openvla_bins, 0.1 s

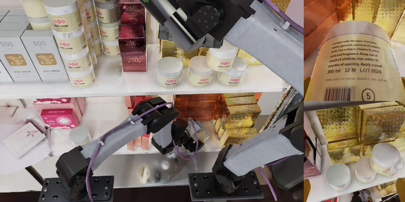R 99 -181 540, 20 -37 91, 98 16 -15, 92. L 209 164 1076, 72 -4 69, 54 66 -53, 92. Camera 567, 0 -67 -75

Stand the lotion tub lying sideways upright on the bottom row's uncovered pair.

128 128 128 128 128 128 255 128 128 128 128 128 128 255
